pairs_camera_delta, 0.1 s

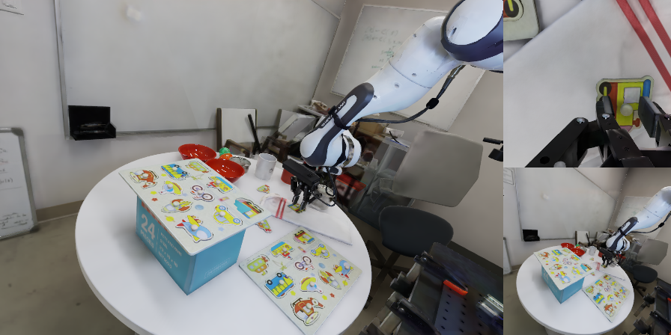R 176 138 911, -24 87 43, -60 -49 63, 31. Camera 485, 24 -88 -42

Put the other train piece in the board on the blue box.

position x=+3 y=+0 z=+4 rotation rx=-1.1 ry=+0.6 rz=-0.3 grip=-1
